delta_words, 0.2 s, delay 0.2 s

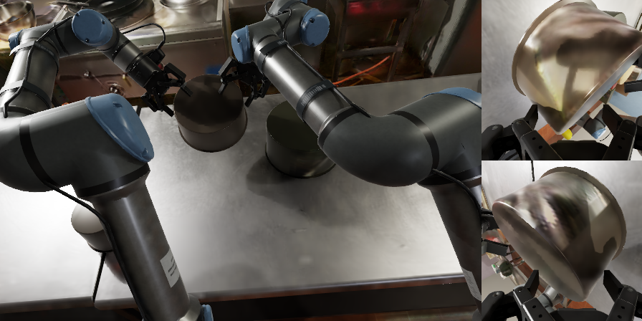R -83 584 691, -59 72 -38, 74 66 9, 88. L -229 580 680, 66 68 -33, 74 -67 9, 88. Camera 827, -8 78 62, 99 10 0

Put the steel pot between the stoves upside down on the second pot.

R right 14 up 8 near 1 tipnear 2 tipleft 1 L right 22 up 8 away 2 tipnear 2 tipright 1
